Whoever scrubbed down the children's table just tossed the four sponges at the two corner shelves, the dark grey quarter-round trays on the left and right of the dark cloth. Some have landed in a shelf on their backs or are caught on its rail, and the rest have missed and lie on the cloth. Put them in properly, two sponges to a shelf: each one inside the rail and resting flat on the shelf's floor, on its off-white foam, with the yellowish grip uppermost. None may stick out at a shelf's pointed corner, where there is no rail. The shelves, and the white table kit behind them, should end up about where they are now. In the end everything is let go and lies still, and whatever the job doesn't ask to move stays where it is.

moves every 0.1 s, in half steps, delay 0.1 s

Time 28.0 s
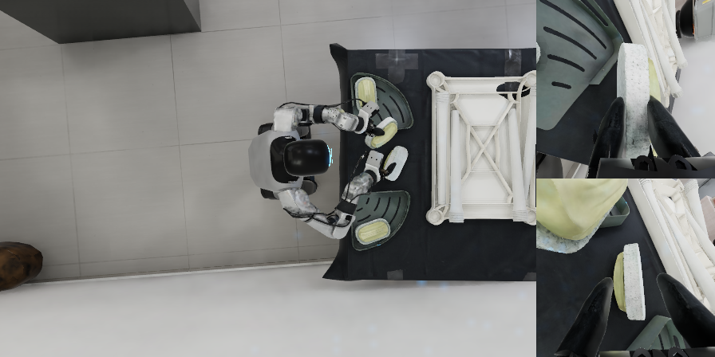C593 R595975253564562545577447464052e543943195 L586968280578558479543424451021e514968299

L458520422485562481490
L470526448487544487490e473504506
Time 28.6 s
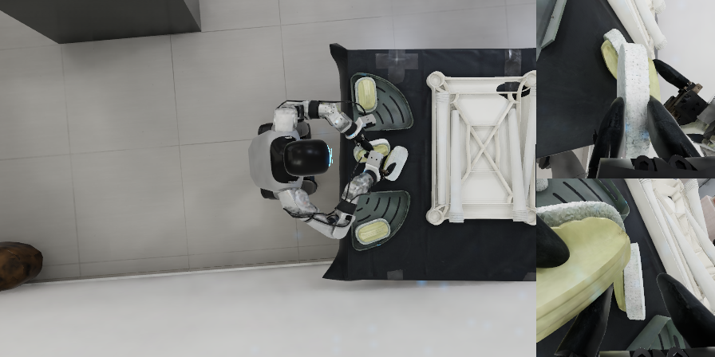C593 R595976253564562545577447464052e543943195 L580974266570545444512416448021e507969302

L497570507
L497544502
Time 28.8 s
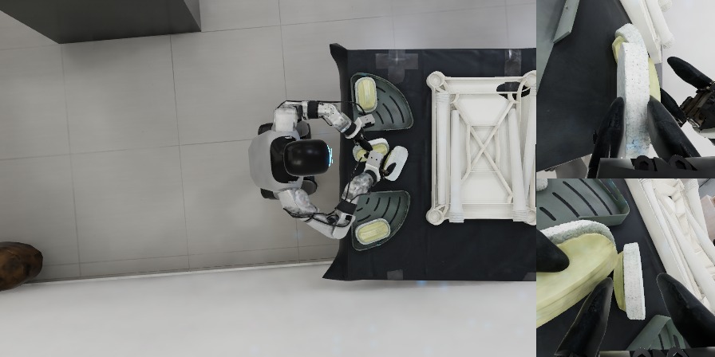C593 R595975253564562545577447464052e543943195 L580981266570545445512416447021e505970302

L499526506
L499512506499496503527
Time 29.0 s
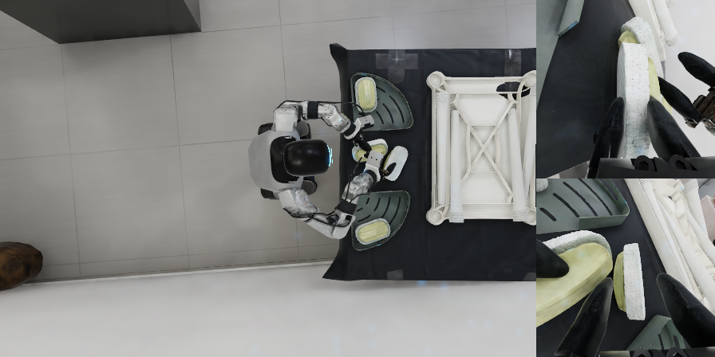C593 R595975253564562545577447464052e543943195 L580984266569546444512416446021e504970302

L497508507498496504527
L496508512498496504520
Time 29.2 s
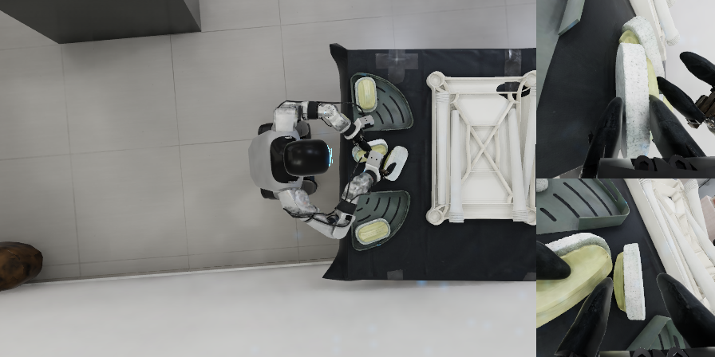C593 R595975253564562545577447464052e543943195 L580984266569546444512416446035e504970302

L495508518
L489510531
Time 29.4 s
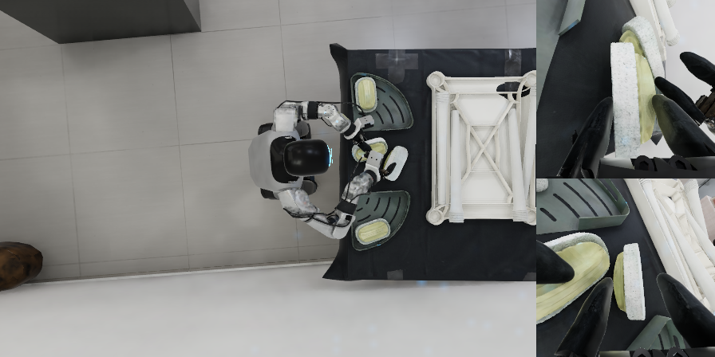C593 R595975253564562545577447464052e543943195 L580985267570546445512417446046e504970302

L488508539e483498511
L486508548e483498514
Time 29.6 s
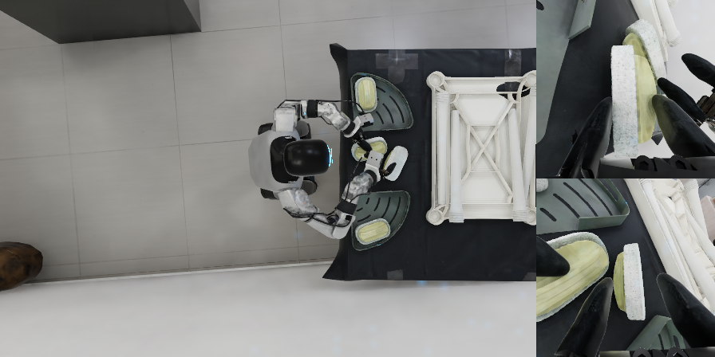C593 R595975253564562545577447464052e543943195 L579985269570546445512417446046e504970303

L486506552
L486490545
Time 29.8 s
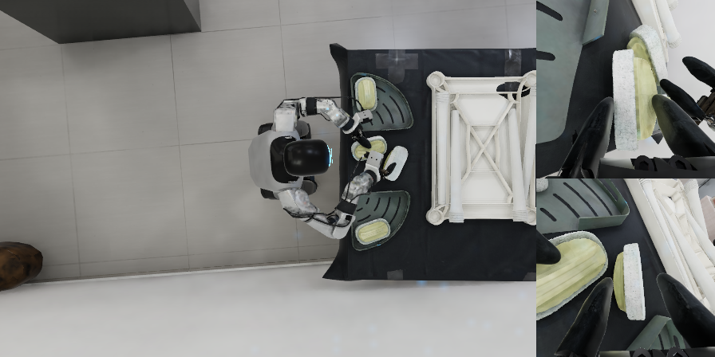C593 R595975253564562545577447464052e543943195 L578985273570546445512417446046e503969304

L489470534
L482444524506494498508
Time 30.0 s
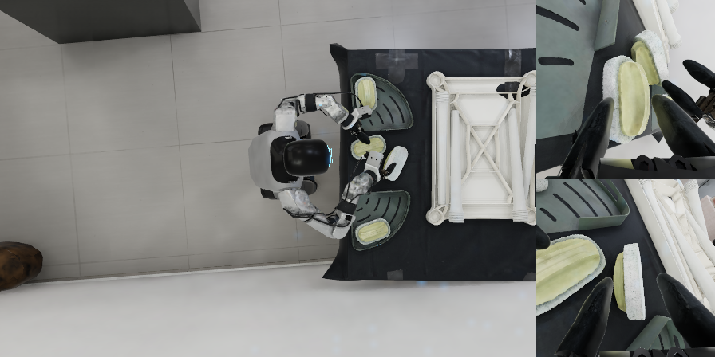C593 R595975253564562545577447464052e543943195 L577984276569547445513417446046e502969306

L474428519514492496508
L460424519523490492527e478500500
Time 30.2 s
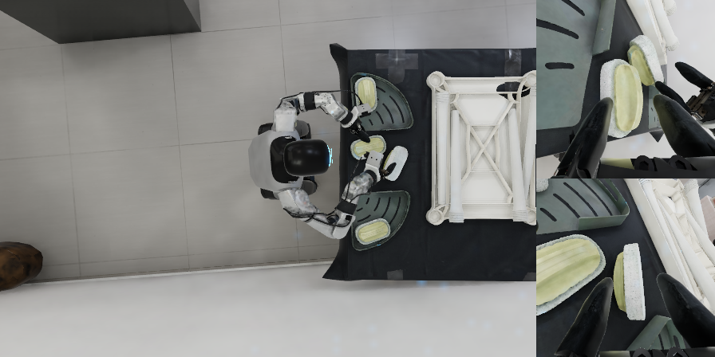C593 R595975253564562545577447464052e543943195 L576979277570548447512419443052e502968307

L452430525528490491524e463484534
L458452523524490494512
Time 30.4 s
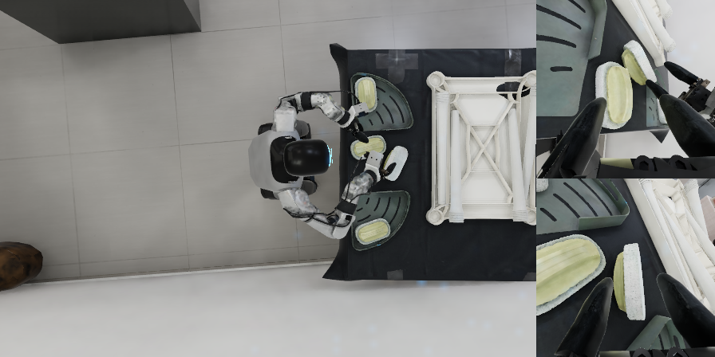C593 R595975253564562545577447464052e543943195 L573972279573549453511423437070e500968309

L470470513517494496500
L485484503
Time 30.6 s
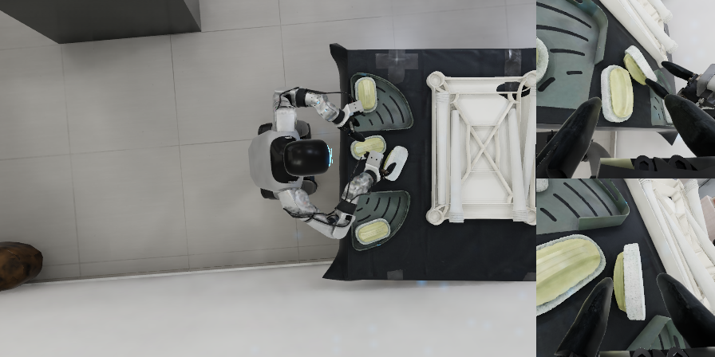C593 R595975253564562545577447464052e543943195 L569968281576551459509429430077e497965314

L493496507
L497504507496496505500
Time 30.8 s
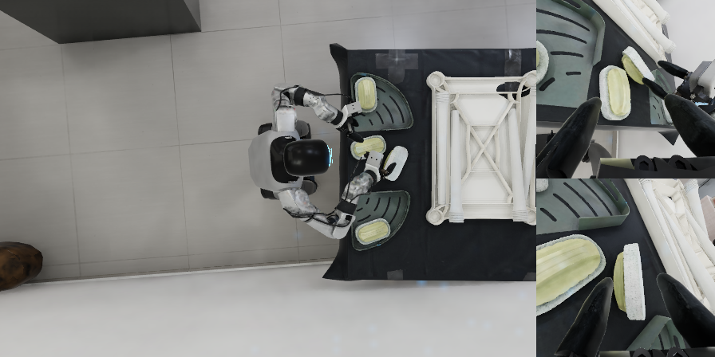C593 R595975253564562545577447464052e543943195 L568967280576551460509431429077e496963317

L497504507496496505500e496504493
L497506509498496504500e494508487
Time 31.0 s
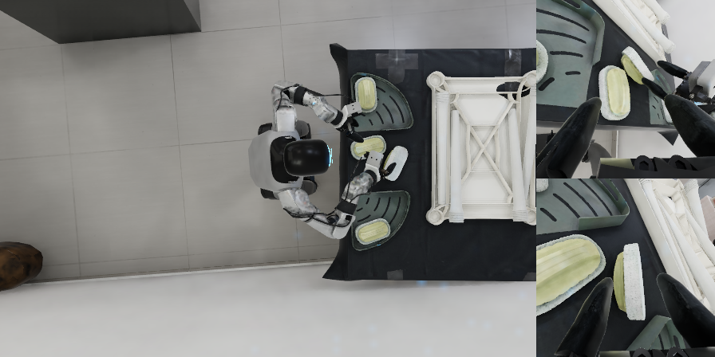C593 R595975253564562545577447464052e543943195 L568967280576550460509430429077e496963318

L498506511499496506500
L498504511
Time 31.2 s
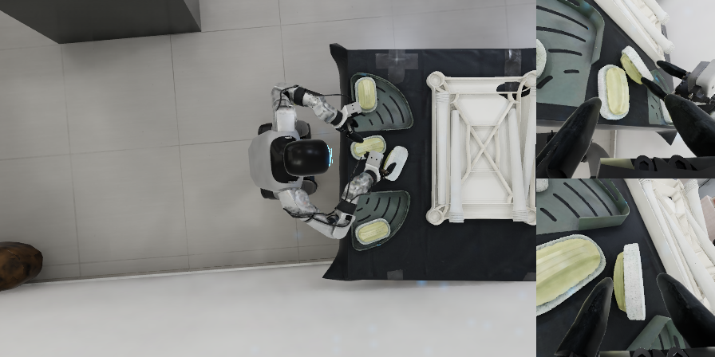C593 R595975253564562545577447464052e543943195 L568967280576551460509430430077e496963317

L499502506e498504494
Le500510486
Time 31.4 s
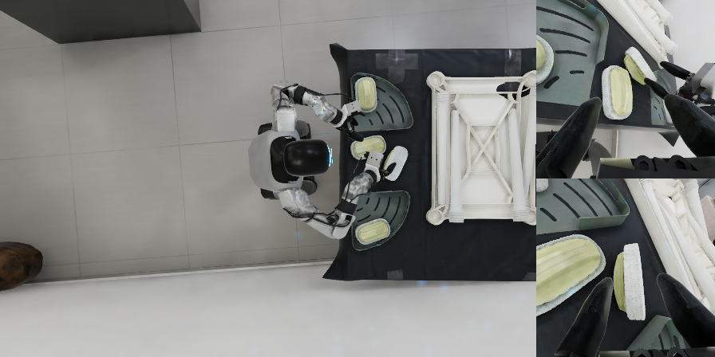C593 R595975253564562545577447464052e543943195 L568967281576552461511430429077e496962318

Le501512483
Le502510484
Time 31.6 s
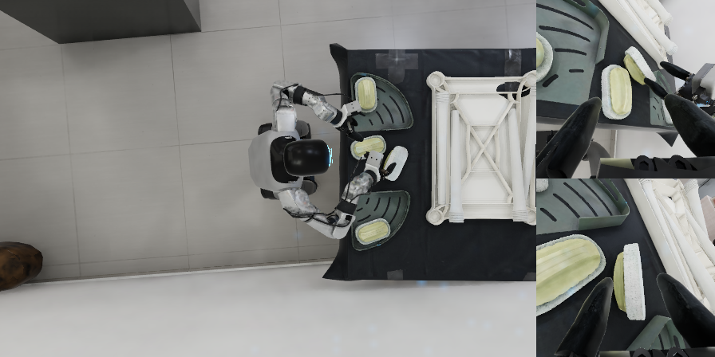C593 R595975253564562545577447464052e543943195 L568967281576552461512430430077e495962318

Le502510484
R507510500 L500500500
R514518500503500501500
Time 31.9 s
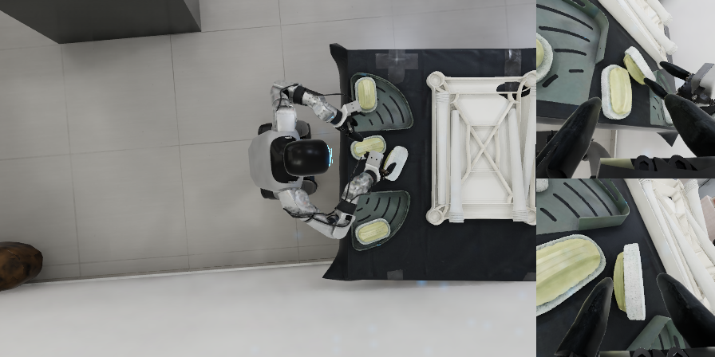C593 R595975253564562546577447464052e543943195 L568967281576551461511430430077e495962319

R531538499
R540554500
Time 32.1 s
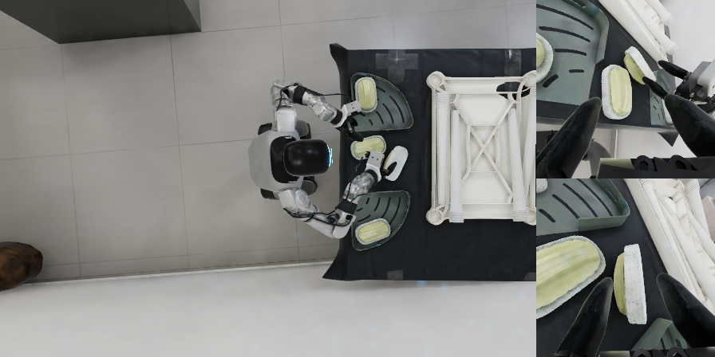C593 R596977254564562547577448464052e543944196 L568967281576552461511430430077e495962319

R538554499
R531546496
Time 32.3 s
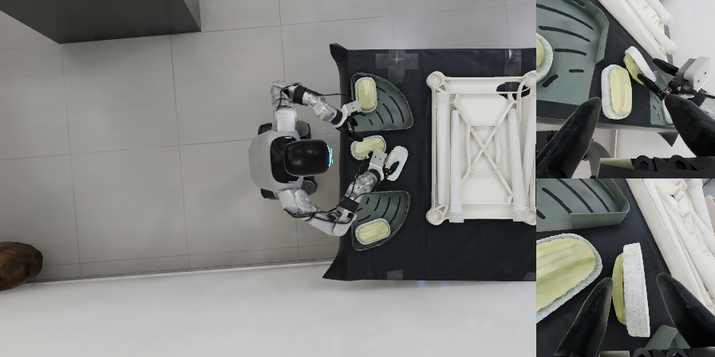C593 R599981255563561547577448463052e543945198 L568967281576552461512430430077e495962319

R518528495
R508516495
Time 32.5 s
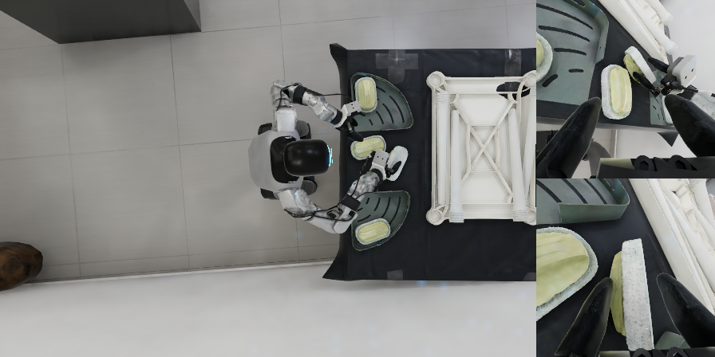C593 R602985255564561547577448463052e544946199 L568967281576552461512430430077e495962319

R503506493497500499460
R502504496497500499460
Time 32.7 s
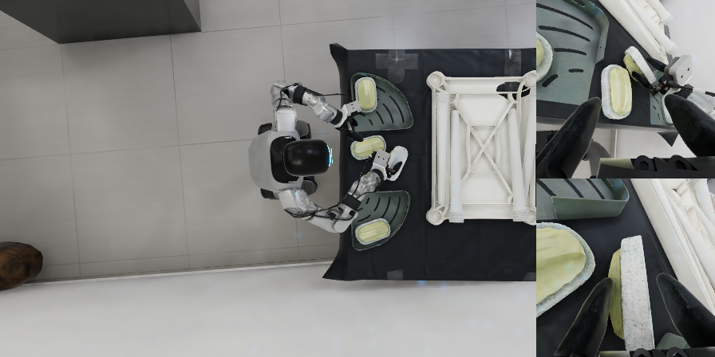C593 R602986254564561547577448463045e544946200 L568967281576552461512430430077e495962319

R504502495497500499463
R506500494497500499479
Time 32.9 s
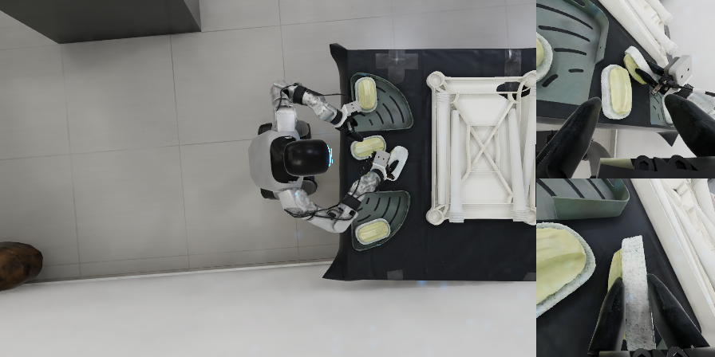C593 R602986254564561547577448463022e544946200 L568967281576552461512430430077e495962319

R504498495497500499480
R504498495499502498480
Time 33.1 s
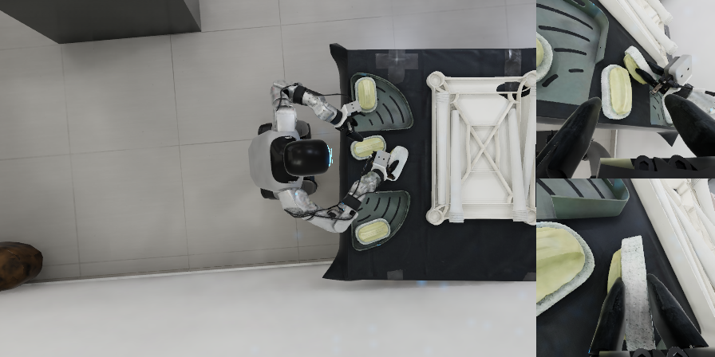C593 R603986254563562547577448464021e544946200 L568967281576552461512430430077e495962319

R504484495499502498480
R504468495
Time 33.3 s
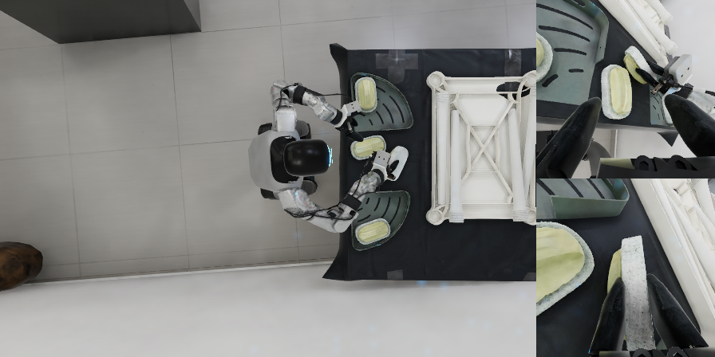C593 R603985254564562546577448464021e544946200 L568967281576552461512430430077e495962319

R498440487509508506490
R492420477520516513490
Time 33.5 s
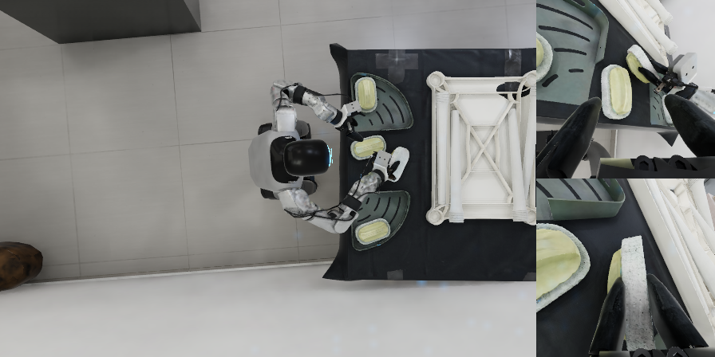C593 R603982253564562546577447463021e544945199 L568967281576552461512430430077e495962319

R483420456534530523490 L502502496511496498460
R477428443546540530490 L504504492521494498460
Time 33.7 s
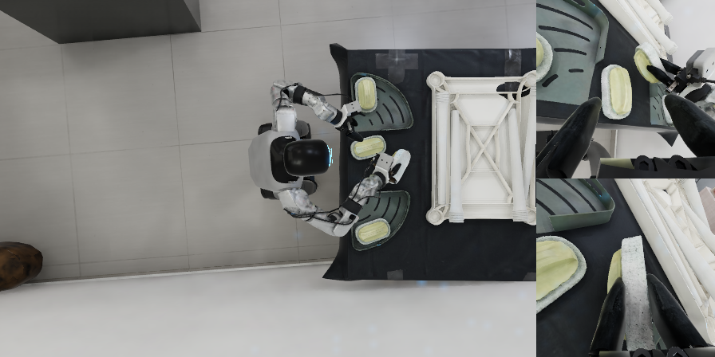C593 R603976251564561546576453455021e543943196 L568968281576552461512430430070e496962319

R471446430552544533490 L516514473546488496475
R472450428555544533490 L525524455564484499494
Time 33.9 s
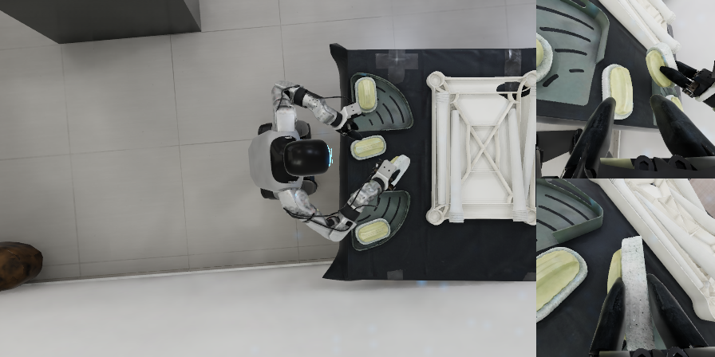C593 R600971245564562545573468440021e540943192 L568968279577554466513435425041e498963317

R472456425557544532490 L530534444573482502500
R474460424557546532490 L529544450578482506500
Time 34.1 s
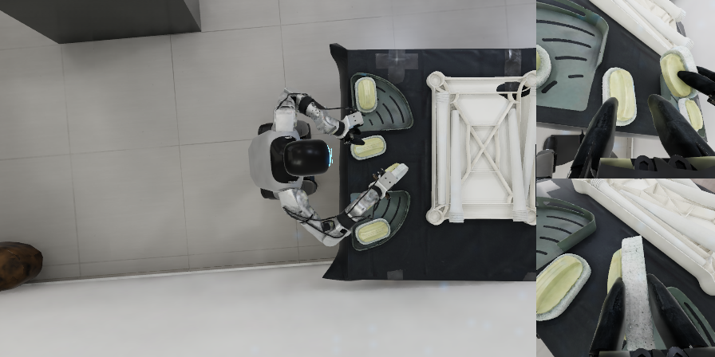C593 R597968238564561546566487426021e536945188 L571969274579558479516449415038e506966311

R473470422557546532490 L520544468566486509500
R471474423557544532490 L513534484550490508500
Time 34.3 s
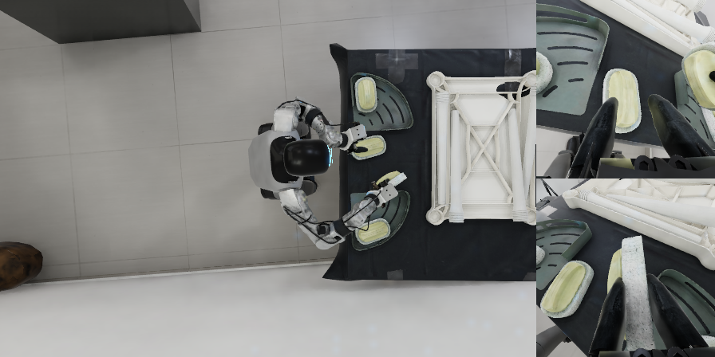C593 R595966231565560547554506416021e531947186 L574973269578563496521468408038e513968303

R472486420558544534490 L508520497528494503500
R473494422558544534490 L506506498514498500500e496506472
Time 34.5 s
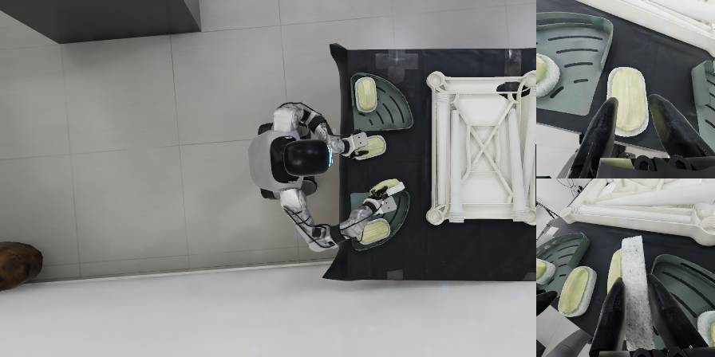C593 R592965224566559547540526412021e526948183 L575976268576565506524481405038e516968299

R478506433555542533490 L504496499506500498500e490508473
R480516444554538531490e464530507 L504494502
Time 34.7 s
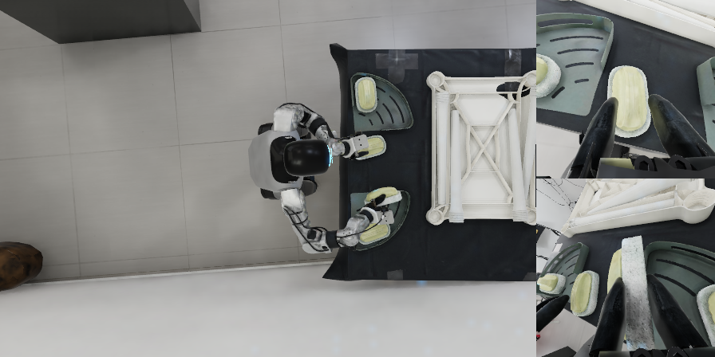C593 R590966217566558547524543413021e521950182 L575977268575565508524484404038e516968297

R486522464540528521490e477532515 L503494505504498495500
R488528479527518516490 L503494501
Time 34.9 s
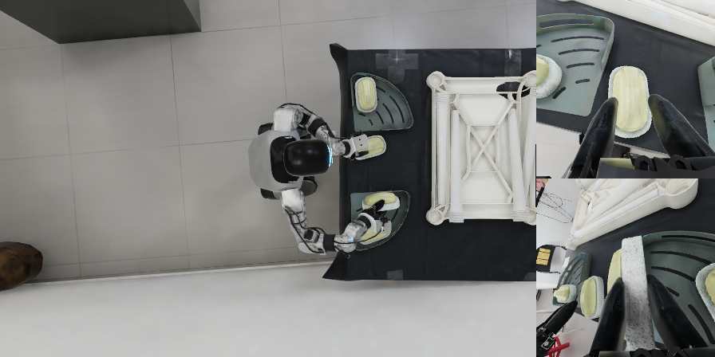C593 R589968213567556548509558419021e518952183 L575977269575565509524485404038e515969296

R491518489512508507490 L501496497
R493510497505502504490 L501496497e493504486
